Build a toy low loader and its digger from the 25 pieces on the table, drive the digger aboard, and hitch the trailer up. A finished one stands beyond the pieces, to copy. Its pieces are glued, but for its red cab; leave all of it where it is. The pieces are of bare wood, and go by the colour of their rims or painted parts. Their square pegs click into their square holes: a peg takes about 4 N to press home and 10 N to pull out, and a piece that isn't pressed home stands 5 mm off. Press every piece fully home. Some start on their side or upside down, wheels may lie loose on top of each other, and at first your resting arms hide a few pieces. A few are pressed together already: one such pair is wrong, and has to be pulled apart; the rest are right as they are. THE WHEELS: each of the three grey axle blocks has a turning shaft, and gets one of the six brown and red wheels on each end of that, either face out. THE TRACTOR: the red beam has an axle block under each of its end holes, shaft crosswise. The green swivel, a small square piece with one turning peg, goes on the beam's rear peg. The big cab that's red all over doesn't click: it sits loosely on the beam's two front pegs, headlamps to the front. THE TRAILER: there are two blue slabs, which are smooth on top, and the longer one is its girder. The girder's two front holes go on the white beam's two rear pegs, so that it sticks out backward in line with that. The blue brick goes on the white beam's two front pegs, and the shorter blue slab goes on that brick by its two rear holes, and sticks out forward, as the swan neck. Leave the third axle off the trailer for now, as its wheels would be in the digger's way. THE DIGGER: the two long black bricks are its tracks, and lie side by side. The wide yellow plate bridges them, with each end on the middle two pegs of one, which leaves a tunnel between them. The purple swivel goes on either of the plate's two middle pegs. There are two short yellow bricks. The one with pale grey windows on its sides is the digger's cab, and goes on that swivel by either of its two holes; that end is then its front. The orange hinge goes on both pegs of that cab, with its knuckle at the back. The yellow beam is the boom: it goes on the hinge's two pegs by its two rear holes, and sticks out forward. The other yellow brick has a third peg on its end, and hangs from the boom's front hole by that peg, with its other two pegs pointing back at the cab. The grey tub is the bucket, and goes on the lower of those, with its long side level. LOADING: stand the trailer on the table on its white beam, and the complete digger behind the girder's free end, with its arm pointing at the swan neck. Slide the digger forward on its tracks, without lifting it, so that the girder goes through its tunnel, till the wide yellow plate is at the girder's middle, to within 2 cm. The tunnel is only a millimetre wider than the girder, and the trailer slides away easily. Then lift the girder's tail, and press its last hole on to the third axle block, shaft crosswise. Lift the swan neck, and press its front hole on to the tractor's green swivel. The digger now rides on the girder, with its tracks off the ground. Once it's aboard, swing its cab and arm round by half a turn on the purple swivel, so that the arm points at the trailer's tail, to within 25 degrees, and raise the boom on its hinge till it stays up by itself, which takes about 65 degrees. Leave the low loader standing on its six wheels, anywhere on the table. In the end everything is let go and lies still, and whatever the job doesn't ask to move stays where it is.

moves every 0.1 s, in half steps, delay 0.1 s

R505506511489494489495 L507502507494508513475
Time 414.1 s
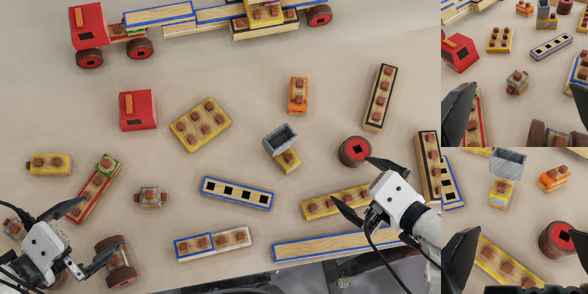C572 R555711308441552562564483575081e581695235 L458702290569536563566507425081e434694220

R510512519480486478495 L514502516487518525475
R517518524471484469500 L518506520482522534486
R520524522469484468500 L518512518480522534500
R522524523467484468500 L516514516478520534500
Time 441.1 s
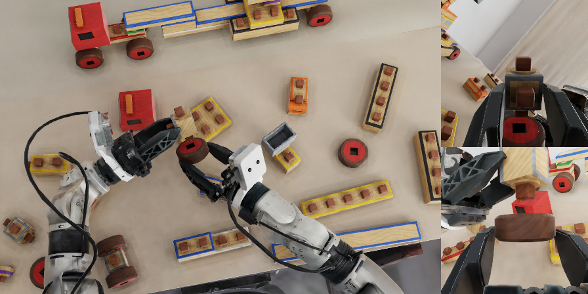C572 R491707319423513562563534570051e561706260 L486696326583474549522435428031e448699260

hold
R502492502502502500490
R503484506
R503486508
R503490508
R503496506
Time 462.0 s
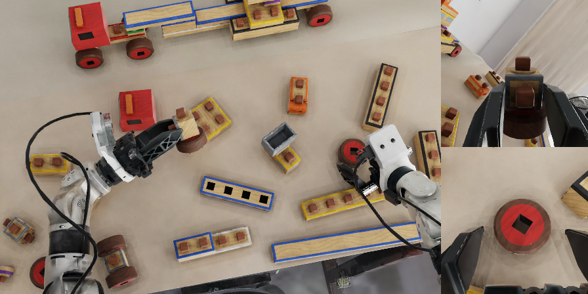C572 R563728324465572559587501550075e584682253 L487697326584476549523434428031e448699260

R501502506502502500460
R502500504502502500460
R502496504502500500460
R502498504500500500460
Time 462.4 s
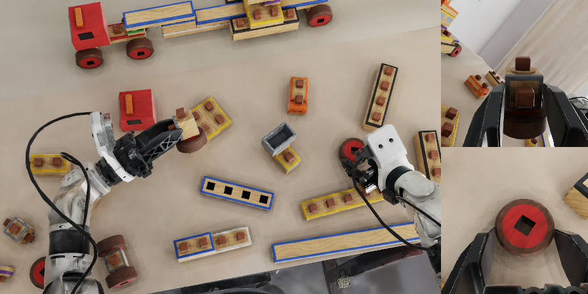C572 R563729325464572560587501550051e584683253 L487697326584476549523434428031e448699260

R502498502500500500460
R504498502500502498460
R504490502
R502482502
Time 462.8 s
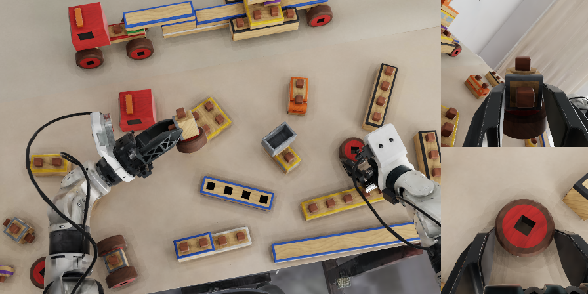C572 R563729325465572559587501550051e584682253 L487697326584476549523434428031e448699260

R504456502
R504432504
R502446504
R498472504
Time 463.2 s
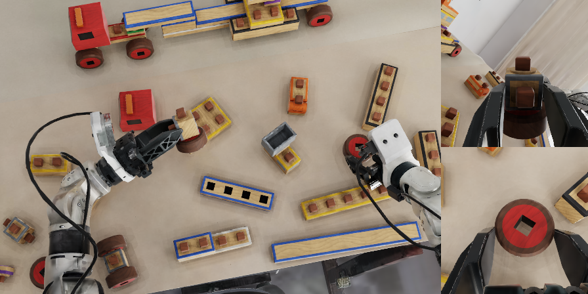C572 R563721325465573559587500550051e585679253 L487697326584476549523434428031e448699260

R497488506
R501488506
R501490506
R504490504
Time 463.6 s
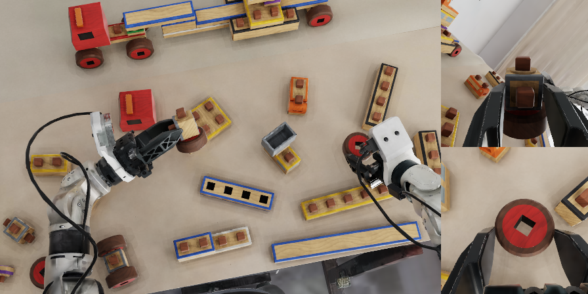C572 R563721325465573559587501550051e585678253 L487697326584476549523434428031e448699260

R504490504
R504490504
R504492504
R504492504
R504492504
R504492504
R504492504
R504492504
R504494504
R504494504
R502496502
hold
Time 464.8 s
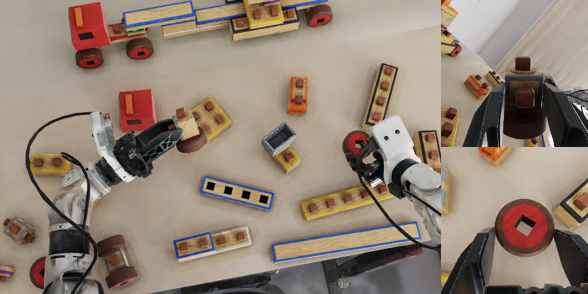C572 R563720325465572560587501550051e585677253 L487697326584476549523434428031e448699260

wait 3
R496470502502498502490 L506490501507498507490
R490442501502496502490 L514478502515496512490
R482426500502494502490 L518472500521494514490
R476424499500492504490 L518480502522492517490
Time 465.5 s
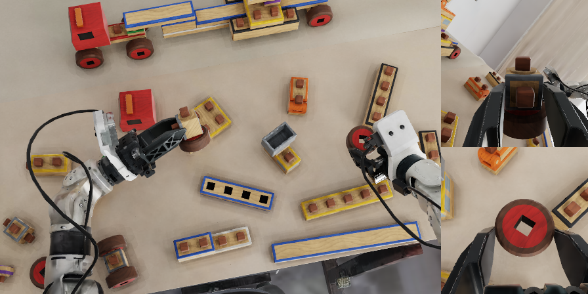C572 R562712326465571561586499551051e586674253 L489695326584476548526440424031e448699259

R476424499500492504490 L520490502524492519490
R480426498500494504490 L520496502526492521490
R478430498500494504490 L524500501526492521490
R474428497500492504490 L524500501526492521490
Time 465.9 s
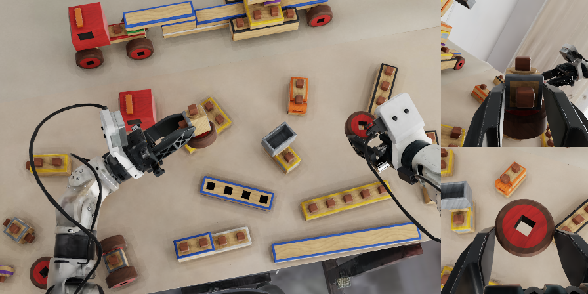C572 R559697326461570560584500554051e585667255 L492693327585479549536455418031e448700258

R474432497498492504490 L526498501524494521490
R466446496498490502490 L526500501526494521490
R456458497498486504490 L526500501526492521490
R450466498498484504490 L524500499526492519490
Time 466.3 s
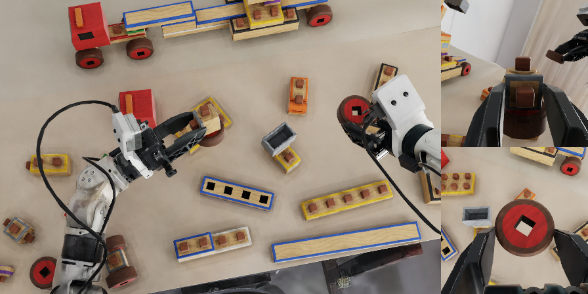C572 R551683326454567559579500561051e584664259 L497693327585482549543471414031e449701258

R439480501500480504490 L524500499526492519490
R433492503500478504490 L526498501526494521490
R429498504502478504490 L524498501524494521490
R427500504504476504490 L524500501524492521490
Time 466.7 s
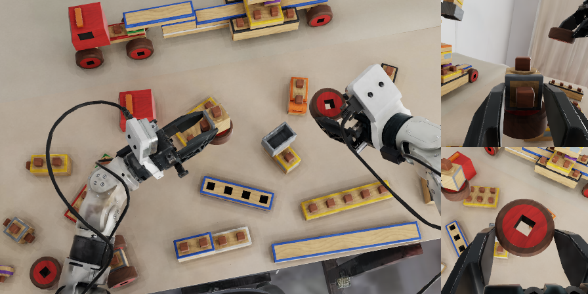C572 R539679327444564553570502572051e580664265 L501694327586485550548489413031e450702258

R423504505504476504490 L526496499528492519490
R423504505506474505490 L526498499526494519490
R419502507505474507490 L526498499526494519490
R421502507507474505490 L526498499526494519490
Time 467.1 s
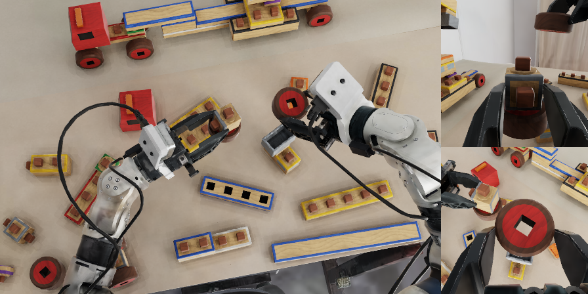C572 R525679327434561545558502582051e576667271 L504694327585487551552507415031e451703258

R425502508506476505490 L526494499526494519490
R451502507506484503490 L518496500519496514490
R459502505504488502490 L510496499511498507490
R459500503504488502490 L506496501
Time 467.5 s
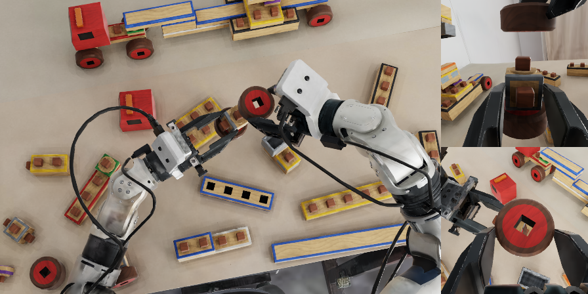C572 R515679328428558539548501587051e571668276 L507694327585489552553520417031e452703258

R457500503504486502490 L504494500
R464498502504488502490 L504496500
R472498503504492502490 L502496500
R473498503504492502490 L502496500
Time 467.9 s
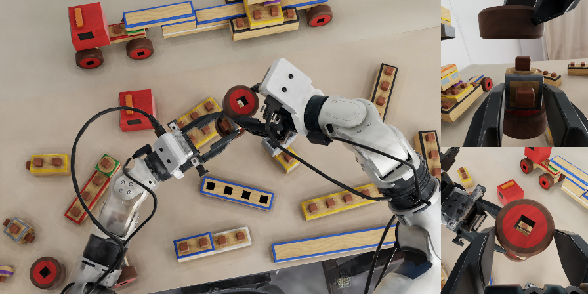C572 R510680328425556535543501590051e568669278 L508694327585489552553520418031e452703258

R476498501504492502490 L502496500
R476498501504492500490 L502496500
R476496501504492500490 L502496500
R476496501504492500490
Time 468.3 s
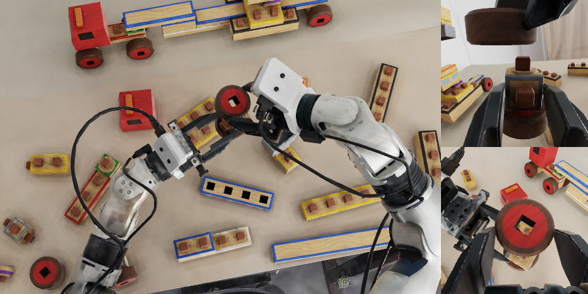C572 R507680329423555533540501592051e567669279 L508694327585489552553520418031e452703258

R482498500502494500490
R488498501
R490496499
R490496499
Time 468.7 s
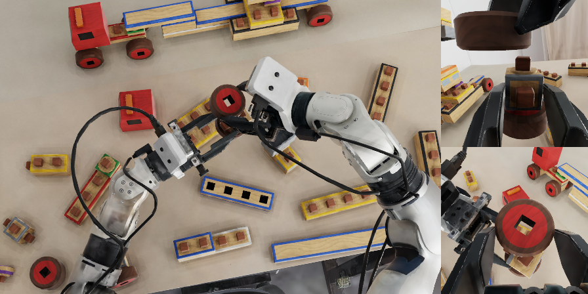C572 R506680329423555532539501592051e566669280 L508694327585489552553521418031e452703258

R490496499
R490496499
R490496499
R490496499
R490496499
R494498499
R496500500
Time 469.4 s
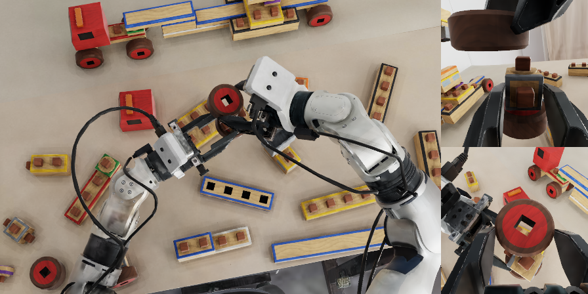C572 R505679329422554532538500593051e566669280 L508693327585489552553521418031e452703259

hold
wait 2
R511502495500508504490
R523506493499514506490
R526506487497514506490
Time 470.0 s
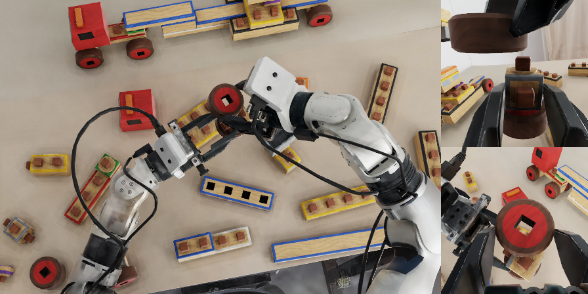C572 R506681329423554534541501591051e567670279 L508693327585489552553521418031e452703259

R519500490498512504490
R515500492498510504490
R517506494498510504490
R519508494498508504490
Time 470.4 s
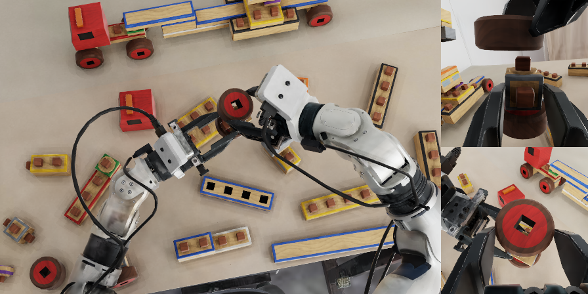C572 R509681327424552539547502588051e570672277 L508693327585489552553521418031e452703259

R517506494500508504490
R513504495500506502490
R506502497
R504504498
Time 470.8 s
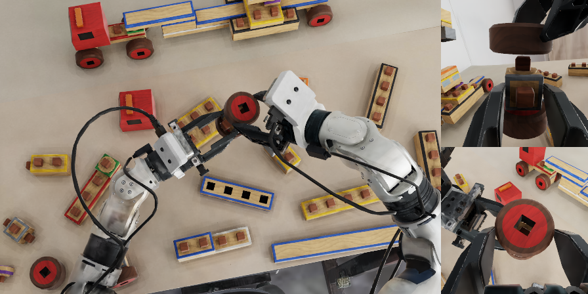C572 R511682327425551542550503587051e571674275 L508693327585489552553521418031e452703259

R504506498
R504504498
R504502498
R504502498
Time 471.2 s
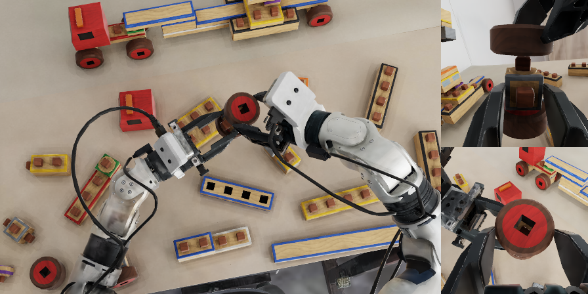C572 R511682327425551542550503587051e572674275 L508693327585489552553521418031e452703259

R504502498
R504502500
R504502498
R504502500
R504502498
R504504498
R504504498
R504502500
hold
R504502500
R506502499498502500490
R506502499496502498490
R504504498
R504504498
R502504498
R502504498
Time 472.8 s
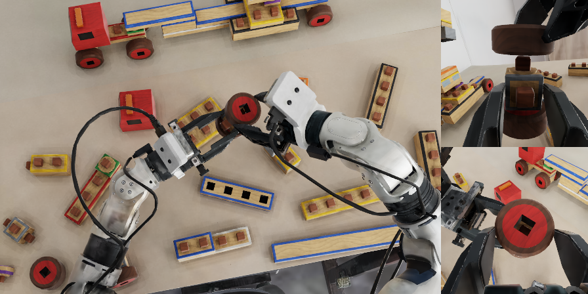C572 R511683326425552541550503586051e572674275 L508693327585488552553521418031e452703259

R502506498
R502506498
R500508500
R500510500
R500512500
R500512500
R500510500
R500508498
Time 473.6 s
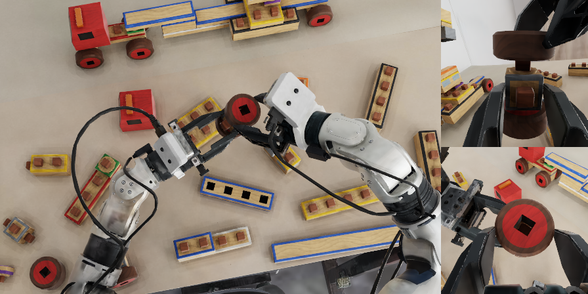C572 R511683327425552541550504586051e572674275 L508693327585489552553521418031e452703259

R500508498
R500508498
R500508498
R500508498
R500508498
R500506498
R500506498
R500504498
R500504498
R500506498
R500504498
R500504498
R500504498
R500504498
R500504498
R500504498
R502504498
R502504498
R502506498
R504506498
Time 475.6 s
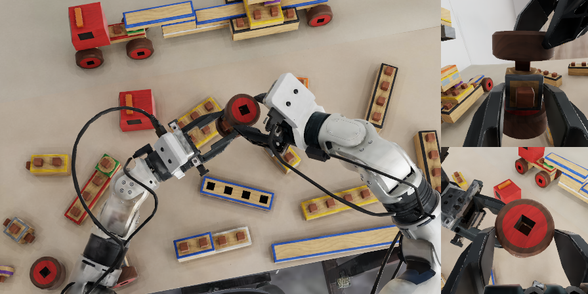C572 R511684327425552542550503586051e572675275 L508694327585489552553521418031e452703258

R504506496
R504506496
R506506497
R506506499
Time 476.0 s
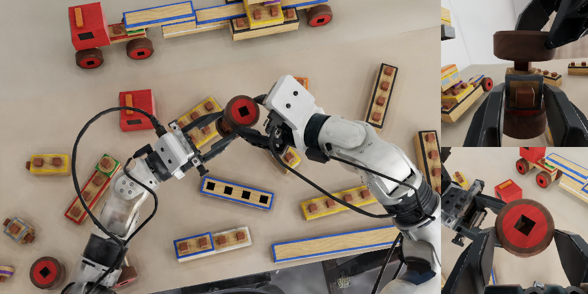C572 R511684326425552542550503587051e572675275 L508694327585489552553521418031e452703258

R506506499
R504506498
R504506500
R504506498
R504506498
R504506498
R504506498
R504506498
R504504500
R504504500
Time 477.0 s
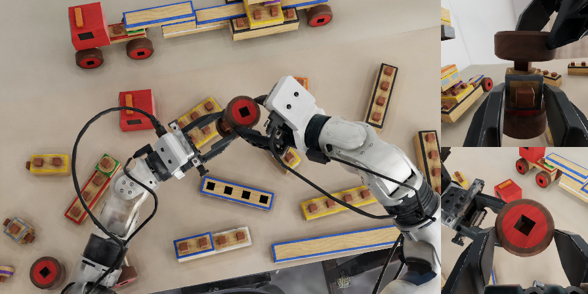C572 R511684326425551542550503586051e572675274 L508694327585489552553521418031e452703258

R504504500
R504504500
R502504502498502496490
R500502502
R500504502
R498504504
R498504504
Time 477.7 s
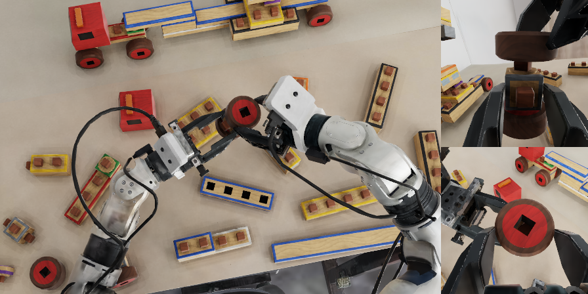C572 R511684326426553542551503586051e572675275 L508694327585489552553521418031e452703258

R498502504
R498502504
R498502504
R497504506
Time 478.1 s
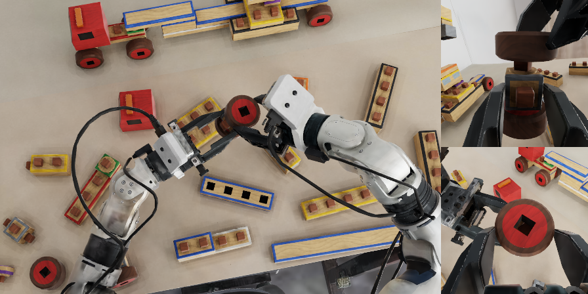C572 R511684326426553542551503586051e572674275 L507694327585489552553521418031e452703258

R497504506
R498502504
R498502502
R498502502
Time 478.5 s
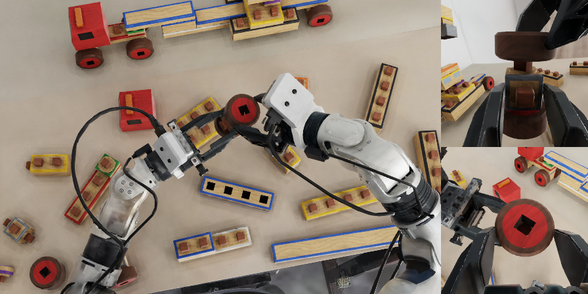C572 R511684327426553542551503586051e571674275 L507694327584489553554521418031e452703258

R498502502
R498502502
R498502502
R498502502
R498502502
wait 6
R498504498498500498490
R498504498
R498504498
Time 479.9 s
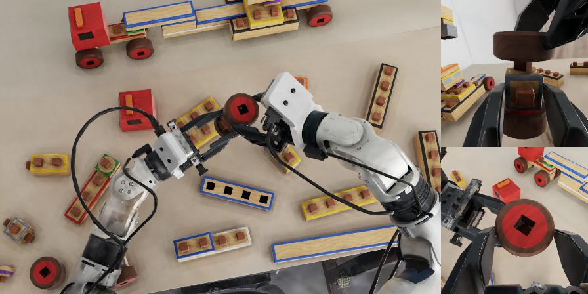C572 R511684327426553542551502586051e571674276 L507694327584489553554521418031e452703258

R496504500
R496504500
R496504498
R496504498
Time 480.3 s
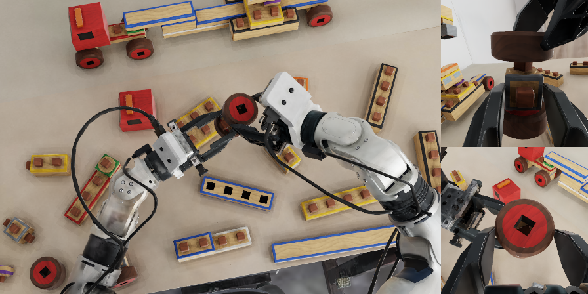C572 R510684327426553542551502586051e571674276 L507694327584489553554521418031e452703258

R496504498
R496504498
R498502498
R498504498
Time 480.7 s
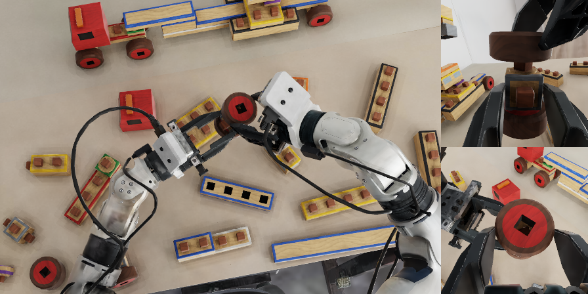C572 R510684327427553542551502586051e571674276 L507694327584489553554521418031e452703258

R498504498
R498504498
R498504496
R498504496
R498504496
R500504498
R498504498
R498504498
R498504496
R498504496
R498504498
R502500498
R506494497
R509494495
R511494495
R508494497
R506496499 L498504502
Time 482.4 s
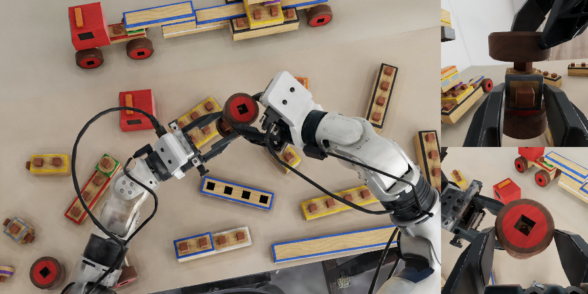C572 R511683327426554541550503586051e571674276 L508693326585488551553521418031e452703258

R504498498 L498506504
R504498500 L498506502
R504498498 L498506502
R504498498 L498504502
R504498498 L498504504
R504498498 L498504504
R504498498 L498504504
R504498498 L498504504
L496506504
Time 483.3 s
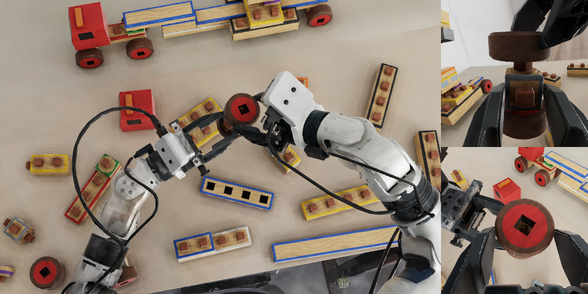C572 R511683327427554542551503586051e571673275 L508693326585488551552522417031e452703259

L496506504
L496506504
R504496496 L496506504
R509494495502500502490 L496506504
R507494495 L496506504
R502494498 L496508504
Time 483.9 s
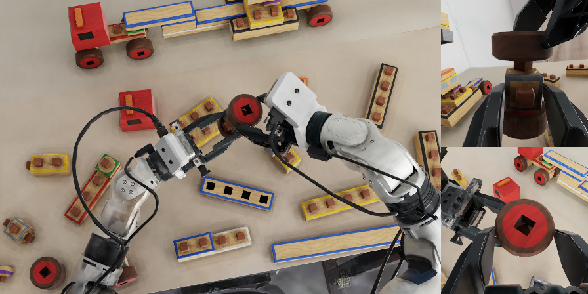C572 R513683326427554542551503586051e572673275 L508693326585488551552522417031e452703259

R498494500 L496508504
R498494500 L496508504
R498494500 L496508504
R498494500 L496508502
R498494500 L496508502
R498494500 L496508502
R498494500 L496508502
R498496500 L496508502
R498496500 L498508502
R498496500 L498508502
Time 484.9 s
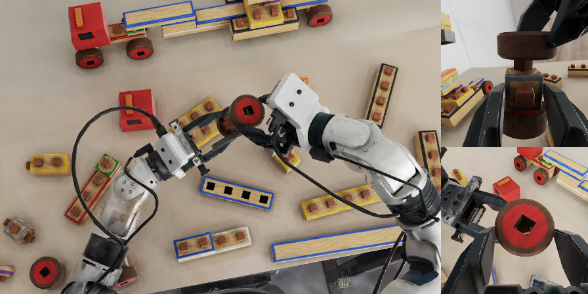C572 R513683326427554542551503586051e572673275 L508693327585488551553522418031e452703259

R498496502 L498508502
R498496502 L498508502
R498496502 L498508502
R498496502 L498508502
R496492502 L498508502
R494488503504500500490 L498508500
R494488501 L500508500
R494488501 L500508500
R494490501 L500508500
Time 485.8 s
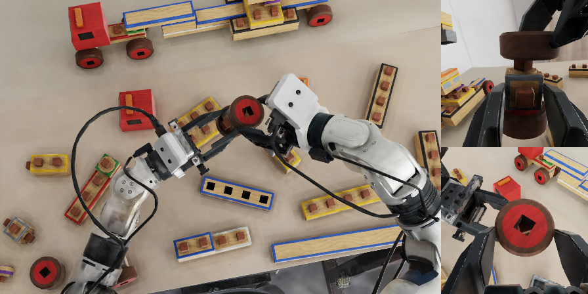C572 R513683326427554542551503586051e572673275 L508693327585488552553522418031e452703259

R494488501 L500508500
R494488501 L500506500
R494488501 L500506498
R494488501506498503490 L500506498
R494488503 L500506498
R494488503 L500506498
R496488504 L502506498
R496488504 L502506498
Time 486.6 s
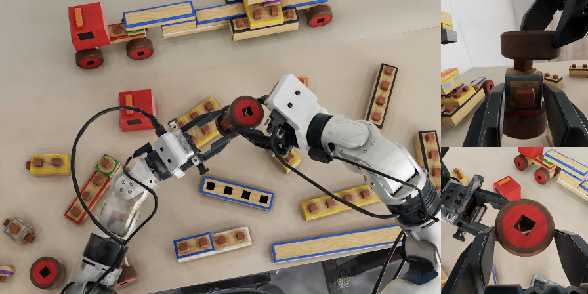C572 R512683326427554542551503586051e572673275 L508693327585488552553522418031e452703259

R496490504 L500508500
R496490504 L500506500
R496488504 L500506498
R496490504 L500506500
R493486505504498504490 L500506500
R491482509506498505490 L500506500
R493484509506500505490 L500506500
R493484507506500503490 L500506500
R495486506506500503490 L500506500
